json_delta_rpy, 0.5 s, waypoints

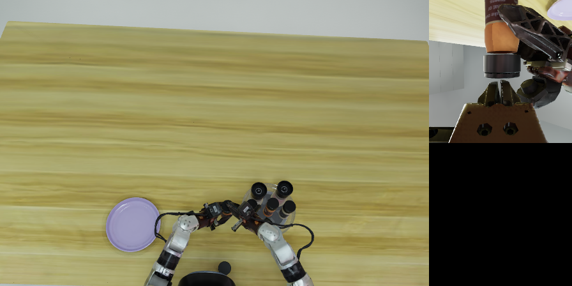R 304 -55 208, 61 72 -32, -76 65 1, 0. L 306 -49 136, 45 -77 -44, 86 51 -1, 37. Camera 21 -2 1218, 44 0 -90, 5 -100 2

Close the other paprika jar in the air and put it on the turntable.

{"right": {"position": {"x": -1.5, "y": 5.4, "z": -9.3}, "rotation": {"roll": -0.2, "pitch": -0.7, "yaw": -0.2}}, "left": {"position": {"x": 0.5, "y": 0.2, "z": 0.0}, "rotation": {"roll": -0.1, "pitch": 0.0, "yaw": 0.0}, "grip": 0.00}}
